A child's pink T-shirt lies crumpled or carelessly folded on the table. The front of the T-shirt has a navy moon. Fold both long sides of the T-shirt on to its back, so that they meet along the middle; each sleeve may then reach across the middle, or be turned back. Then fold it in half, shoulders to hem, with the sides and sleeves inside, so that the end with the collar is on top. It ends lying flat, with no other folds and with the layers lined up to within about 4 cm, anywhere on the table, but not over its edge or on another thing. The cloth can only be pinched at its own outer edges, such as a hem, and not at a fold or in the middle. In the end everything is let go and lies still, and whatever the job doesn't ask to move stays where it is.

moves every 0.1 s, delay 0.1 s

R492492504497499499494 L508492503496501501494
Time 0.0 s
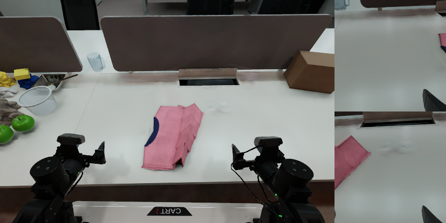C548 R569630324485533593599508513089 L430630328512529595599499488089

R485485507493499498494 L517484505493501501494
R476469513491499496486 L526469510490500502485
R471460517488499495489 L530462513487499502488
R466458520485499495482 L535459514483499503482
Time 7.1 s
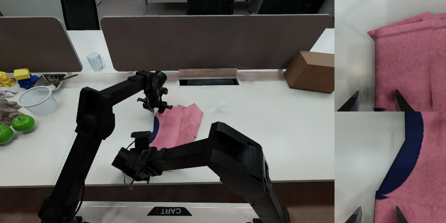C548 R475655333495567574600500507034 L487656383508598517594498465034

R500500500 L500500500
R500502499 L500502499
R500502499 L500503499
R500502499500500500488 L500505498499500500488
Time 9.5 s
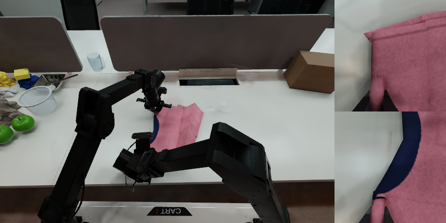C548 R477655332494566575600500508012 L486655383514598512594491467012

R507472497507498503490 L504473499490494480490
R509471497508498503490 L505472498489493479490
R515466498508497503490 L508468498490489479490
R520462500508496504490 L509463500491485478490
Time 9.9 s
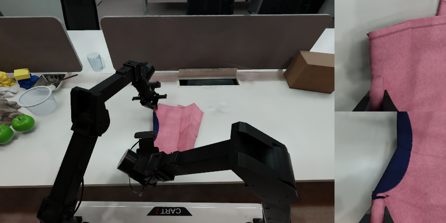C548 R480646330490561579599502512012 L486647382534594501592466479012

R524457503509494504490 L509456503494482479490
R527456504509492503490 L508448505496479479490
R529451509507484498490 L498441509499474484490
R529447513506478494490 L490438512501470488490
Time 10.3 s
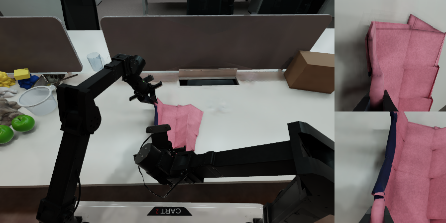C548 R491631330480554582598504522012 L487634382553585502584447505012

R529445518507473489490 L483437513503467491490
R528448520508471486490 L481438513504467494490
R526455523511471482490 L480443512504468495490
R523458525513471480490 L480447510504469496490
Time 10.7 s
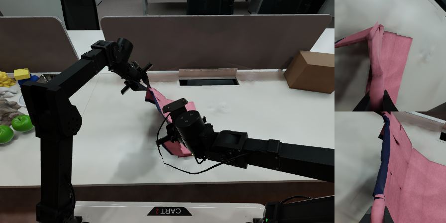C548 R503611338462551577587490549012 L480614386554581525572441536012

R521458527515472480490 L480449509505470496490
R521456528517472481490 L481449508505470496490
R518458530520474483490 L485448507508472495490
R516460532522475485490 L488451504509473494490
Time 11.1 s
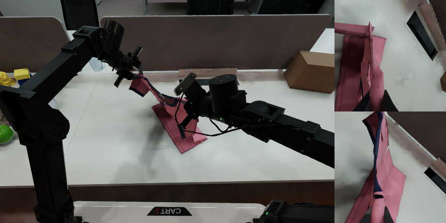C548 R513596350450548572562462568012 L472599388542579544553439558012

R514463534524475486490 L490452503510473493490
R515462534525475487490 L490453503511473493490
R513459535527476489490 L491452504513473493490
R512458536528477491490 L492449505516474493490
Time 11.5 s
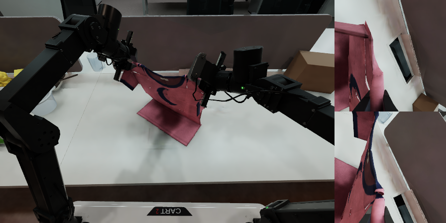C548 R520585362439540568537438569012 L469587387530574560533433566012

R510456539529478493490 L495446507520475493490
R510453541531479495490 L496444508523475493490
R509451542531482497490 L497442513526477493490
R508449543531484498490 L498440516527478493490
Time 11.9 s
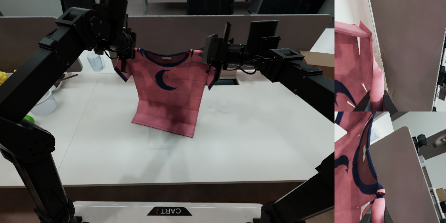C548 R525569381423523560513414549012 L469571389511557581508418557012

R506449541528488499490 L497440522528482494490
R505451539524491500490 L497443527528486495490
R503461529516495500490 L496453526524491496490
R503472521509498500490 L497460521521494497490
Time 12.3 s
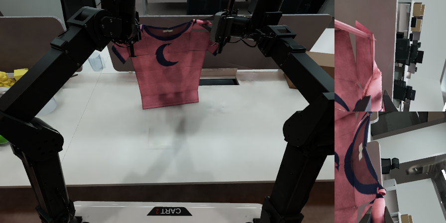C548 R527552399415505552507403521012 L471554398497531595495405531012

R502485509504500500490 L496471511514497497490
R502494502 L495478504509498498490
R502495499 L495484500506499498490
R502495499 L495485499505499498490
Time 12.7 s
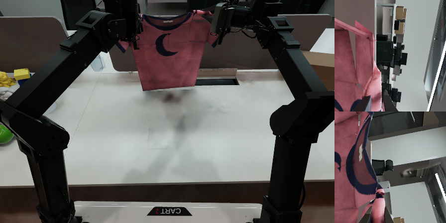C548 R527548403414503552507402517012 L471549402494520598494402519012

R502495499 L495486499504499498490
R502495499 L496485498504499498490
R501495499 L497488498504499499490
R501496500 L497493499
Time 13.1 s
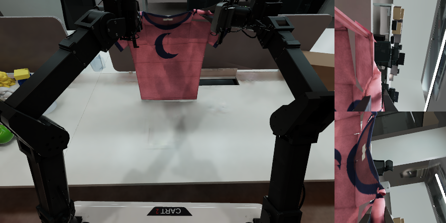C548 R528547403414503551507402517012 L470548402494518598493402517012

R501497500 L498495499
L498497499
L498498499
L498498499
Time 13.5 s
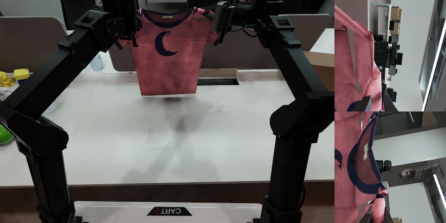C548 R528546402414502551507401516012 L470546402494516599492401515012

hold
hold
hold
hold
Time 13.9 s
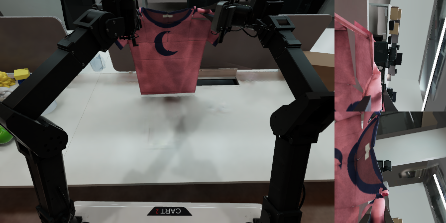C548 R528546402414502551507401516012 L470546402494516599492401515012

hold
hold
hold
hold
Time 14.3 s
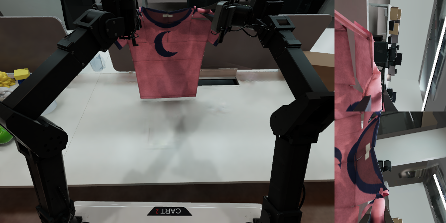C548 R528546402414502551507401515012 L470546402494516599492401515012

hold
hold
hold
hold
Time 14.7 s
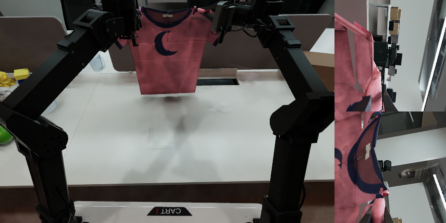C548 R528546402414502551507401515012 L470546402494516599492401515012

hold
R500507495497500500490 L500508495497500500490
R500514489495500499490 L500515489495500500490
R500513479493499499490 L501515479493500500490
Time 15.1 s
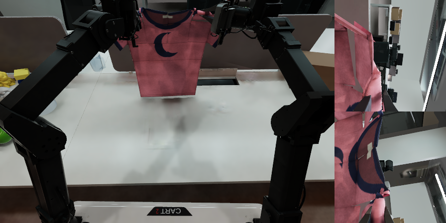C548 R528548402414503551507402517012 L470547401494516598493402516012

R500506470494499499490 L500512473491500500490
R500503469494499499490 L500509472491500500490
R500504472494498499490 L499511474492500500490
R499505484495499499490 L499510485494499500490
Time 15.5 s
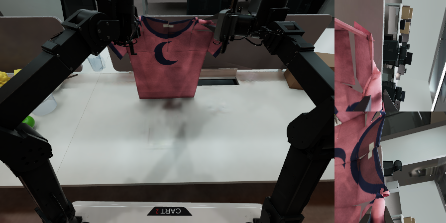C548 R528552392414509550505404526012 L470550391495526596493404526012

R499503493497499500490 L499507495497499500490
R499502497 L499505499
R499501497 L499503500
R499500497
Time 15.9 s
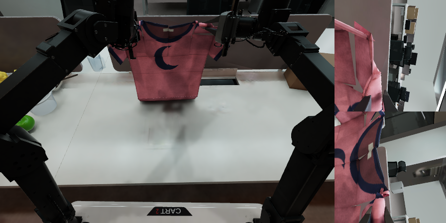C548 R528553390414511549505404529012 L470552388495529596493404529012

R499499497
R499499498
hold
hold
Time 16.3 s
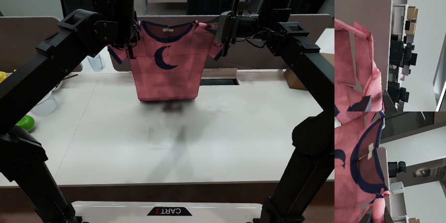C548 R528553389414511549505404529012 L470552388495529595493405529012

hold
hold
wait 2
R500510492495500499490 L501511492496500501490
R500520483490499499490 L501521484493500501490
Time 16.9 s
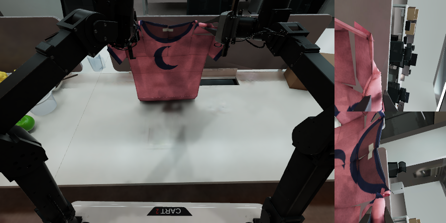C548 R528553389413511549505405531012 L470552388494530595493405530012

R500532474484499498490 L500533473488501501490
R500539468480498498490 L500538467486501500490
R500544465478497498490 L500543463484501500490
R500545464479497498490 L500545463482501500490
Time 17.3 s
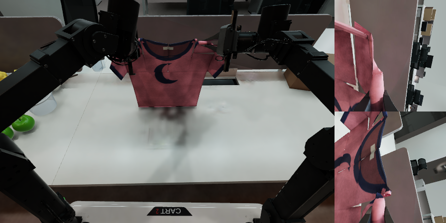C548 R528563380413521545503412547012 L470563380495541591495409541012

R499547463479497498490 L501548462480501500490
R498547463479498498490 L502550460478501500490
R498548462478497498490 L502552459476502500490
R498548462477497498490 L503552458474502500490
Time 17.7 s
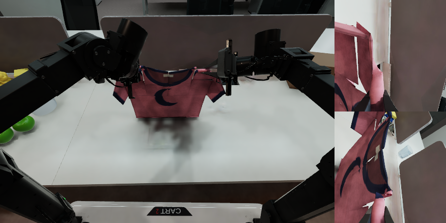C548 R528583364413536533499431573012 L470582364494564577496423564012

R497548461476496498490 L504552457473503500490
R496548459475495499490 L504553456473503500490
R496547459475494499490 L504553455472504500490
R496545459476494499490 L505552455472504500490
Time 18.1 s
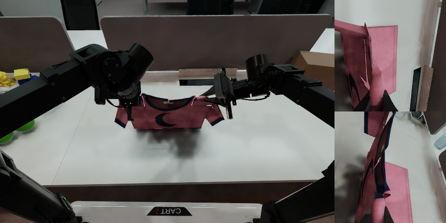C548 R528601349414548518495457590012 L470599350495584554498446584012

R495543458476494500490 L505551455472504500490
R495544459475494500490 L506551454472504500490
R495542460475493500490 L506548454472504500490
R495540460476493500490 L506546454472504500490
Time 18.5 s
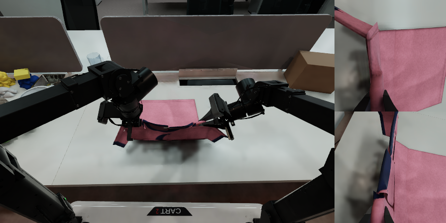C548 R528619335415553498488486598012 L471617336494596527502473596012

R495536461478494500490 L506543455474504499490
R496534462479494500490 L506541455475504499490
R496529463482494500490 L506535457478505499490
R497526463485494499490 L506531457482505500490
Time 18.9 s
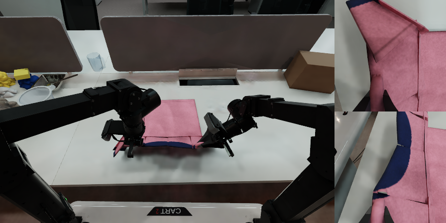C548 R527633322418553478482512598012 L471633323492600501506500600012

R497525469489493496490 L506529462485504502490
R497526474491493494490 L505529466487504503490
R497527479492494493490 L504530471488503504490
R498528481492494492490 L504530474488503505490
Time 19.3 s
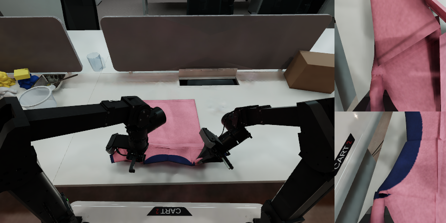C548 R527644311424555465475525594012 L472644313486598489513513598012

R498526483493495492490 L503528476489502505490
R498523484493495492490 L503525477490502504490
R498513489494498496523 L502515482492500502523
R498504492495499499523 L502506486494499500523
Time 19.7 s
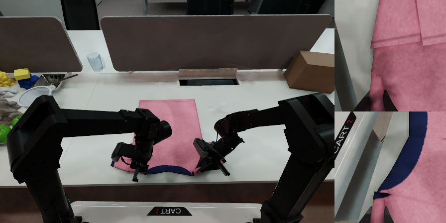C548 R527653307433561458472532591014 L472653309479596483516521597014

R498499494496500501518 L501501487494499499517
R498499494497500501500 L501501488494499499500
R498498495497500501500 L501500488494499499500
R498498495497500501500 L501500488494499499500
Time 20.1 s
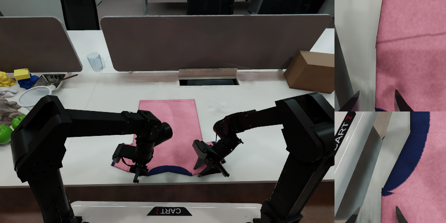C548 R527654306434562457472533590034 L473654308478596482515521596033

R498498496497500501500 L500500490496499500500
R503494500 L502493495
R508489505 L503486500
R507491504 L502489501
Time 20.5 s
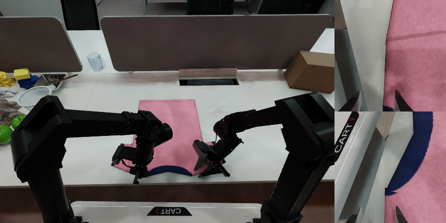C548 R528653306434561456473536589034 L473653306479595478515525596033

R503496501 L500494499
L500498499
L501498500
L501498500
